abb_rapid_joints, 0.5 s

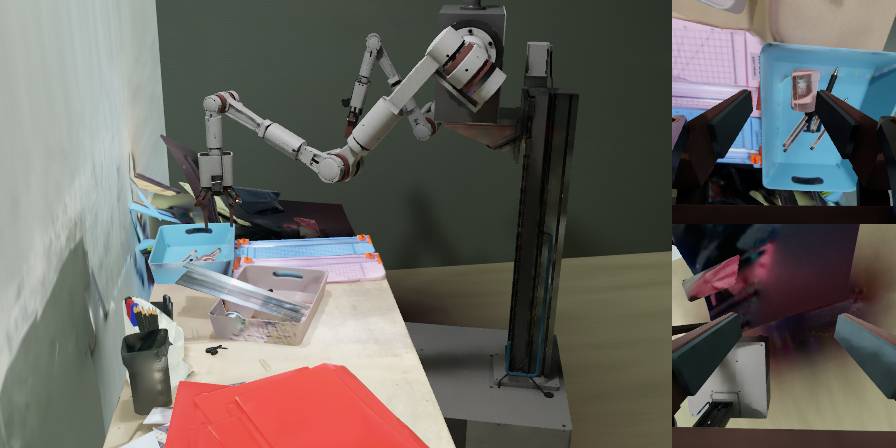R joints 123 -67 -84 -117 29 136 8, 447 -412 227, 25 0 -97, -1 -100 0, 78. L joints -129 -96 107 -73 -6 112 -129, 677 303 149, 0 0 -100, 94 34 0, 57. Torso joints 644. Base. Camera 28 2158 857, 17 -92 -34, -98 -18 0
T_ROB_R: MoveAbsJ [122.5,-66.7,-83.7,-117.5,29.3,135.7,8.2], vmax, fine, tool0;
T_ROB_R: g_MoveTo 78.0;
T_ROB_L: MoveAbsJ [-129.1,-96.5,107.1,-73.1,-6.1,112.3,-129.3], vmax, fine, tool0;
T_ROB_L: g_MoveTo 57.2;
Set_torso [643.9];
Set_base [0.0,0.0,0.0];

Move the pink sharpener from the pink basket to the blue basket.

T_ROB_L: MoveAbsJ [-126.5,-95.8,107.6,-82.7,-6.5,119.0,-130.9], vmax, fine, tool0;
T_ROB_L: g_MoveTo 58.4;
